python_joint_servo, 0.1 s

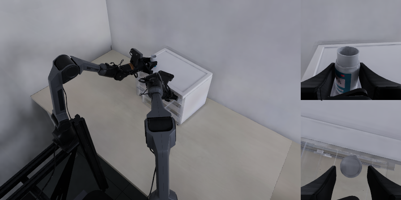R joints 36 118 -105 -21 58 44, 416 5 188, 51 4 -86, 12 -99 2, 47. L joints -17 104 -61 1 -31 0, 522 173 269, 97 -23 -13, -23 -97 -1, 36. Camera -213 -412 951, 54 44 -72, 63 -77 0
right.servo_j([0.634, 2.065, -1.838, -0.372, 1.013, 0.770])
right.gripper.move(0.047)
left.servo_j([-0.294, 1.816, -1.064, 0.023, -0.542, -0.002])
left.gripper.move(0.036)

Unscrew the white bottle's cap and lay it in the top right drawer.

right.gripper.move(0.048)
left.servo_j([-0.293, 1.828, -1.046, 0.024, -0.540, -0.001])
left.gripper.move(0.015)
